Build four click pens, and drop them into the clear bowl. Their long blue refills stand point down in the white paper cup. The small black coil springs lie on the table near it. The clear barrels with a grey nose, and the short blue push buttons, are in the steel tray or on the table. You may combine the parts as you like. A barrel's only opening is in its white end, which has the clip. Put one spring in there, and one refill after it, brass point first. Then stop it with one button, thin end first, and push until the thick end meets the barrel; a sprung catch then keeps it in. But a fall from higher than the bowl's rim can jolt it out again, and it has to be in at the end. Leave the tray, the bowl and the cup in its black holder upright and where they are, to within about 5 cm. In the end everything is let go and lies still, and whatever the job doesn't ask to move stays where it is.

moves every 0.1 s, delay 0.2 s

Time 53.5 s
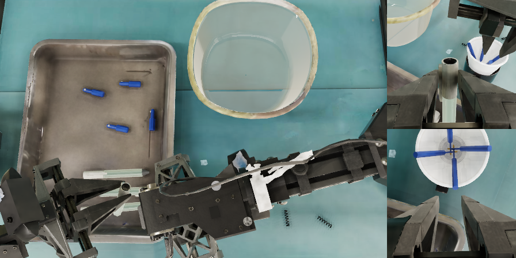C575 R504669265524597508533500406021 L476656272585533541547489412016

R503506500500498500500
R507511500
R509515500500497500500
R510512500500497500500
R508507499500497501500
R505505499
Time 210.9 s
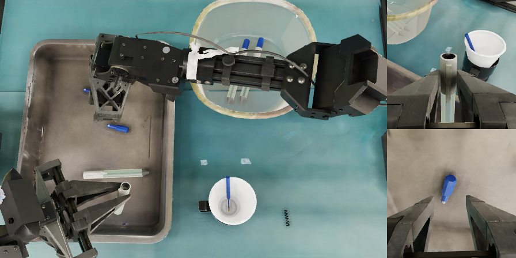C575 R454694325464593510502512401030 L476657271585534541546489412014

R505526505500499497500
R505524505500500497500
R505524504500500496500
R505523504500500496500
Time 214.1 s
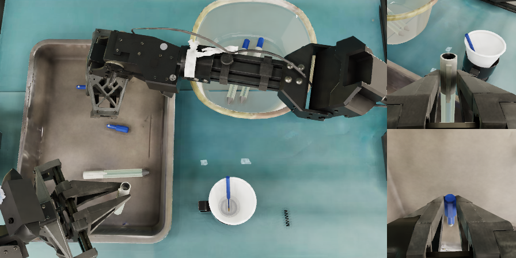C575 R453689326465593511502512401010 L476657271585534541546489412014

R500502498
R501503499
R501502500
R501503501
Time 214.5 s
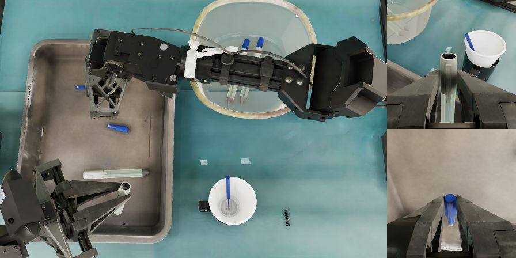C575 R453689325465593511502512401010 L476657271585534541546489412014

R501502501
hold
R501502501
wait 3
R503495495503496501490
R506489490506492502490
R508478483510487504490
R509472477513483505490
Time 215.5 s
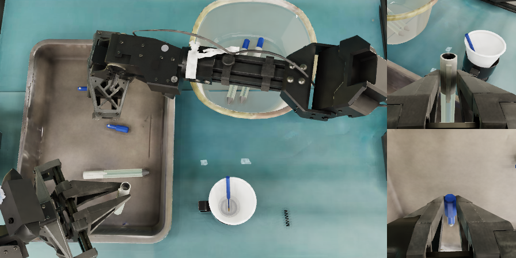C575 R455689325465593512505515401010 L476657271585534541546489412014

R510471476515482505490
R510474477516481504490
R510477479516481503490
R510478481516482502490
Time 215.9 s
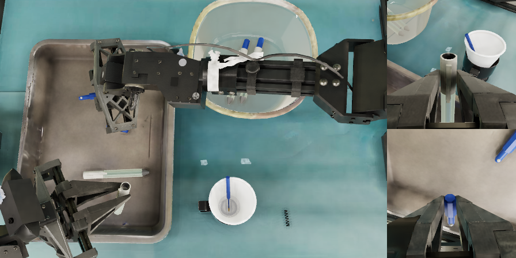C575 R458679317456588519524532408010 L476657271585534541546489412014

R510479483517482501490
R510480483517482501490
R510481482517482500490
R510481483518483500490
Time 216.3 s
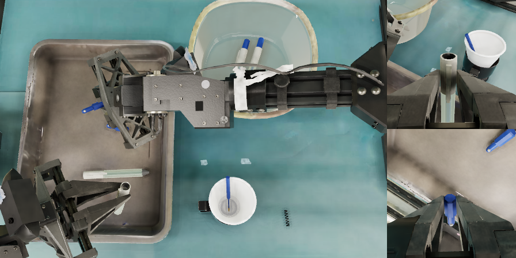C575 R462669310448581526543551425010 L476657271585534541546489412014

R509482484519483499490
R508483483519483499490
R508483483519483498490
R509484483519483498490
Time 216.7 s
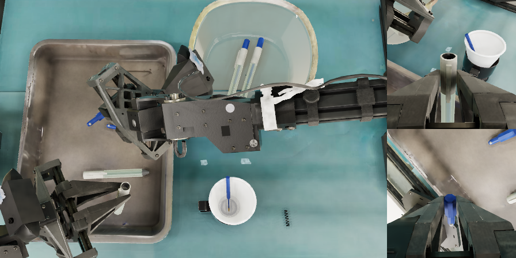C575 R465662304443576531554563444010 L476657271585534541546489412014

R509483484520484497490
R509484483521484497490
R509483483521485497490
R509484483521485496490
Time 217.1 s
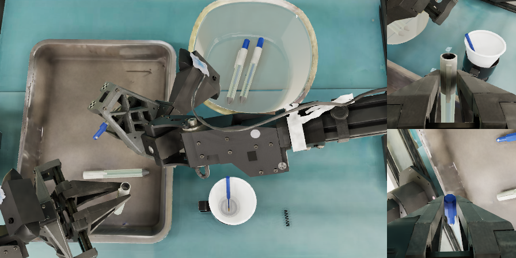C575 R468653297437568537564573474010 L476657271585534541546489412014

R509483483522486496490
R509483483522487496490
R510482481522488496490
R510481480523488497490
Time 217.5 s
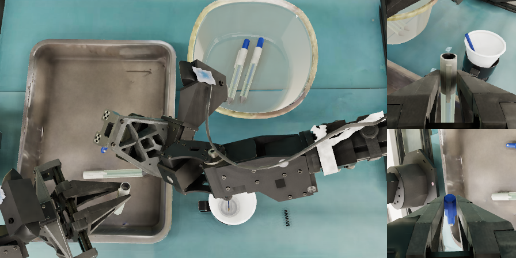C575 R472645291432561541568573503010 L476657271585534541546489412014

R511480480524489497490
R511479479524489496490
R511478479524491496490
R511478478524492497490
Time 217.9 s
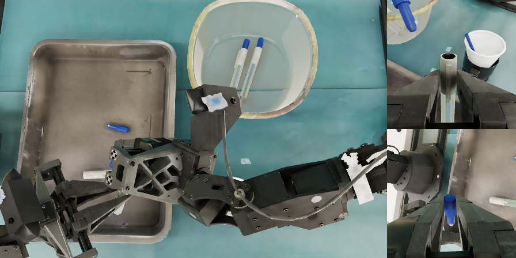C575 R476636283428551547567568530010 L476657271585534541546489412014

R509488482525492496490
R506499487525492495490
R502513495523493494490
R499519499520494493490
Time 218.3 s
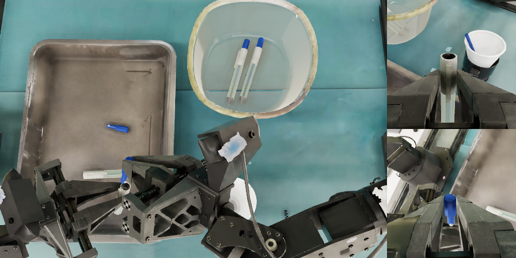C575 R480630277424540551565554553010 L476657271585534541546489412014

R497522500518495493490
R496520499513497494490
R495522498509498495490
R495522497507498496490
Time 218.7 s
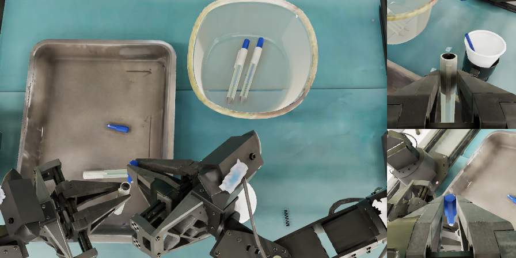C575 R480632277423536553564544563010 L476657271585534541546489412014

R495523497506499496490
R495524496505499496490
R495523496505499496490
R495521497505499497490
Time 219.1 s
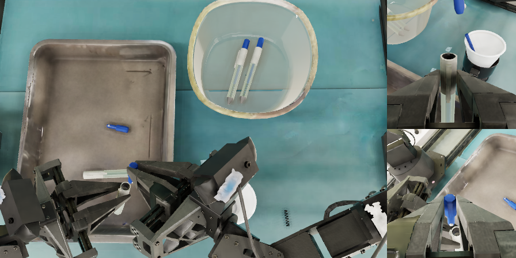C575 R480635276423535554564540565010 L476657271585534541546489412014

R496518498504499497490
R496517498504499497490
R497515498504499497490
R497515498503499497490
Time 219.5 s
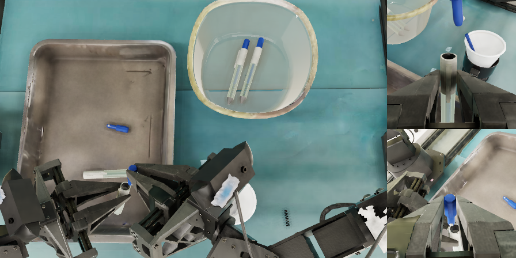C575 R479636276423534554564539566010 L476657271585534541546489412014

R497515498503500497490
R497514498503500497490
R497510499503500498490
R498505499
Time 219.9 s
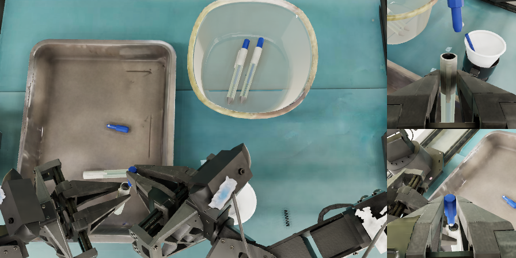C575 R479639276423535554564537567010 L476657271585534541546489412014

R499502499
hold
hold
hold
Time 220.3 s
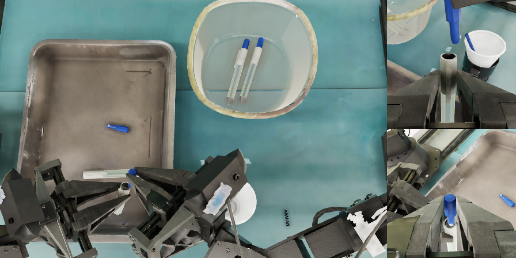C575 R479641276424535555565536568010 L476657271585534541546489412014

hold
R499498500502501503490
R498499500504502505490
R498500500505503505490
R498501499506503506490
R498500499504502504490
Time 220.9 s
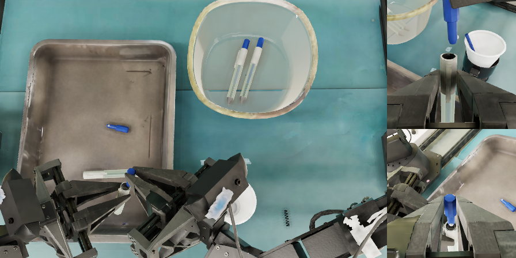C575 R478641276424528558565536568010 L476657271585534541546489412014

hold
R500498500
hold
hold
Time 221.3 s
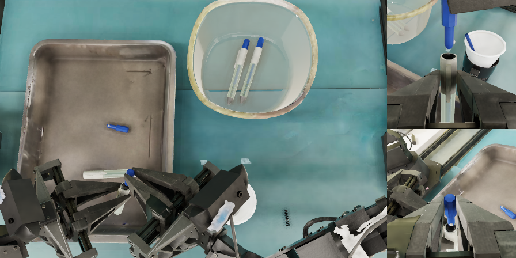C575 R478641276424525560565535568010 L476657271585534541546489412014

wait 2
R499500499
R499501498
R499502498
R499504497
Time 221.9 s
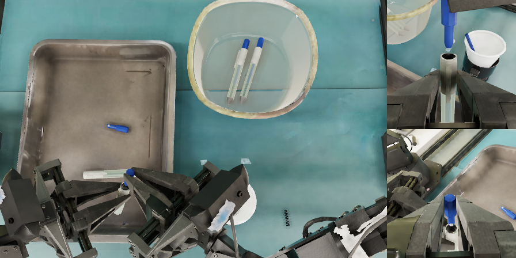C575 R478641276424525560565536568010 L476657271585534541546489412014

R499503498
R499504498
R499504498
R499504498
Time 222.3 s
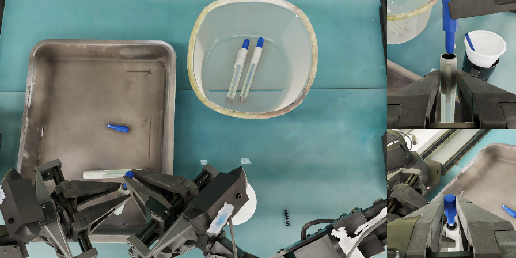C575 R477642275424525560565536568010 L476657271585534541546489412014

R499504498
R499504498
R499506498
R498508497
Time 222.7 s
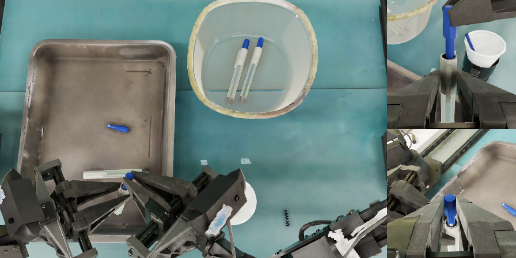C575 R477644275424525560565536568010 L476657271585534541546489412014

R498510496
R498512495
R498515495
R498516493
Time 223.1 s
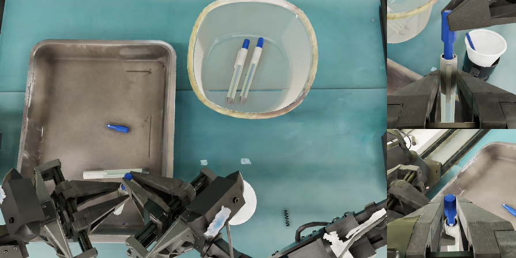C575 R477645275424523561565536567010 L476658271584535541547489412014

R498517493 L502498499
R498514495 L501498500
R500509496
R500505497
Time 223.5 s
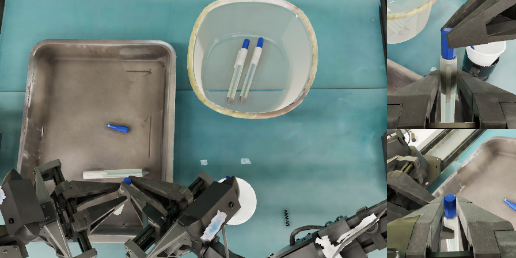C575 R476648274424523561565536567010 L476658271585534541546490412014

R501503498
R501501498
R502498499
R501498499
R501498498
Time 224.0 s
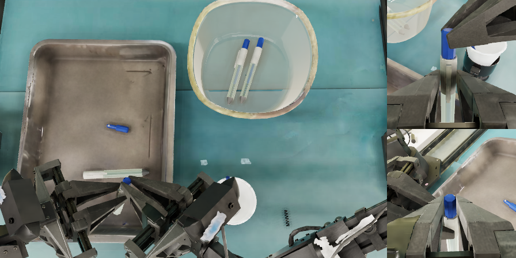C575 R476648274424523561565535567010 L476658271585534541546490412014

hold
R501499499
hold
R501499499
hold
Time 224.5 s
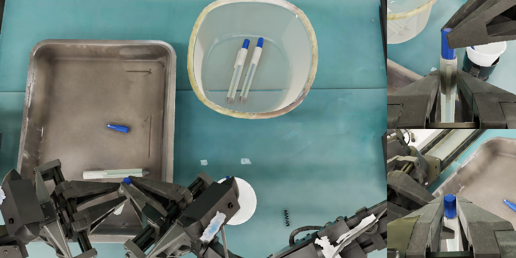C575 R476648274424524560565536567010 L476658271585534540546490412014

hold
hold
hold
L500500500500500500518
L500500500500500500518
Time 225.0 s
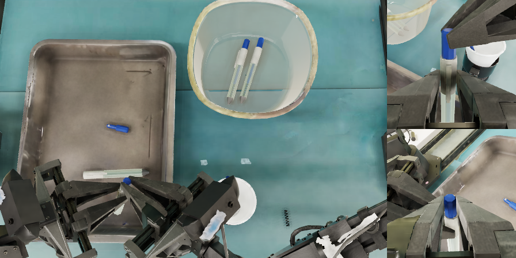C575 R476648274424525560565536567010 L476657271585534540546490412015

L500500500500500500514
L499502499
L499502498
L499501498
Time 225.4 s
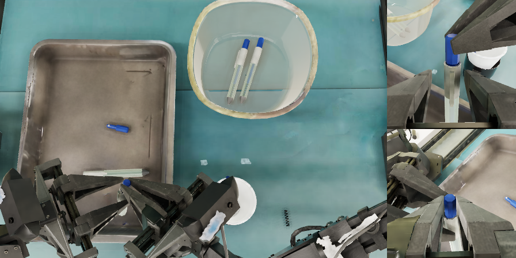C575 R476648273424525560564536568010 L476657272585533541547490412030

L499501498
L493499496
L487496493
L480493489
L475493488
R505500506499500498490 L473498492502502506500
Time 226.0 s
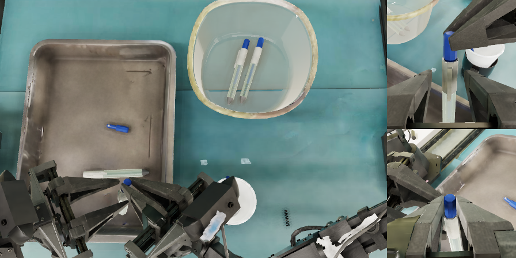C575 R476648274424525560565536568010 L473655270585533541547488412030

R510500513498500495490 L473504497504503511500
R517501525496500492490 L481511504504503515500
R521502534495500490490 L487515507504504516500
R523504540494502490490 L492517509503504515500
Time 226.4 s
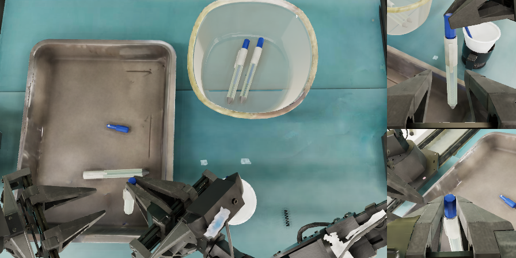C575 R480648277424531558565533568010 L465655267582542538544497410030

R523505540492503491490 L494518512501503515500
R524507537490503491490 L495519512501503516500
R525507537489503491490 L495519511500503516500
R517506527492502494490 L496514508500502510500
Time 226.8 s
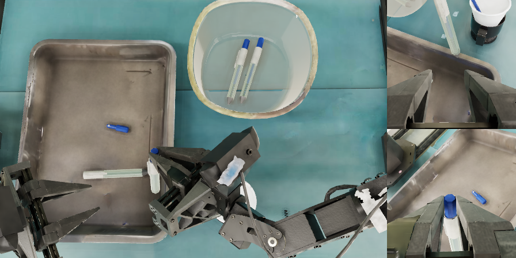C575 R489648289430544555570531564010 L463660270575556535539506408030

R517507527490504496490 L496514508498501511500
R520509529487505496490 L495518509497502514500
R521508531487506495490 L495519512496502515500
R522507535485509496490 L495520512494500516500
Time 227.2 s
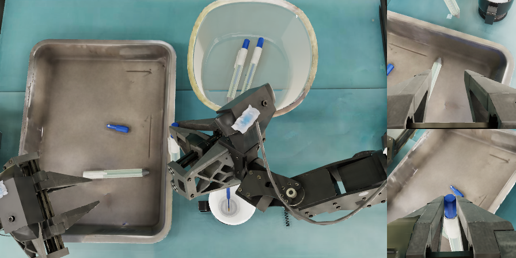C575 R495649297433553552573535559010 L462664272568565533535510407030

R524509534483511497490 L495522511491499517500
R516509525486508499490 L497516508492499512500
R516509525486509499490 L498517508490497513500
R518509526484511499490 L496520508489496515500
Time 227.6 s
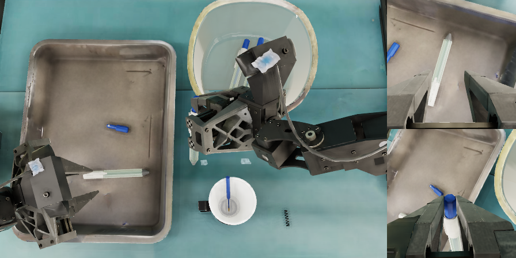C575 R503649309440564548580542542010 L460671278553581527532510406030

R521509530482514499490 L497524512487493518500
R521509532482516500490 L496526512487493519500
R520509530482516500490 L497526509488495520500
R520510529482516499490 L497526507488498520500
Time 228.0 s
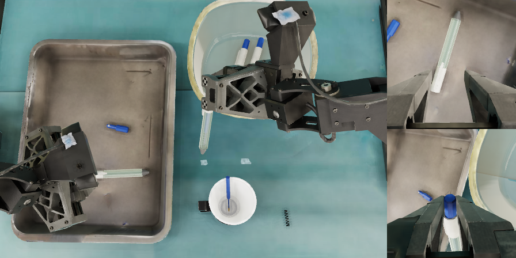C575 R510650317447572545585548523010 L458678282535592519535506406030

R520509529482516499490 L498527504489502520500
R520508530482517499490 L498527503490504520500
R520506532483518499490 L499523500492505517500
R519504534484518499490 L500519498493506514500
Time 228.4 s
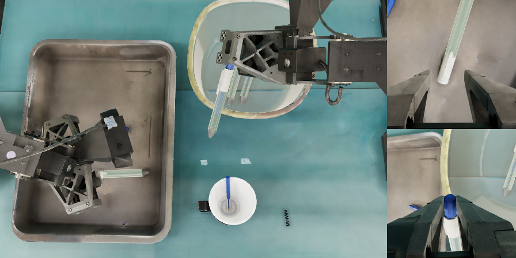C575 R518652327456581538587549497010 L457686284512599507530503405030

R519503535485517498490 L501512498496524508500
R519503535485516497490 L501506498498542504500
R513503528489512498490 L501503498499537501500
R512510527489509495490 L501502498499537501500
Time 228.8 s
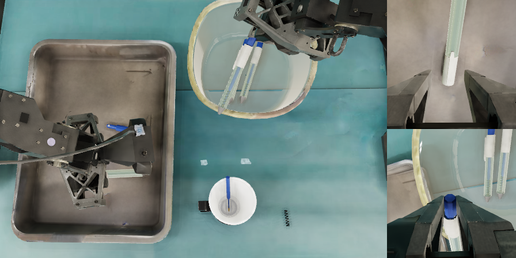C575 R528653340467589531585542469010 L456691285500600502493502400030

R513516528489506492490 L501502498499542500500
R513518528489506492490 L501503497499539500500
R511525525490503491490 L501503497499545500500
R508532520490499489490 L501502497499555500500
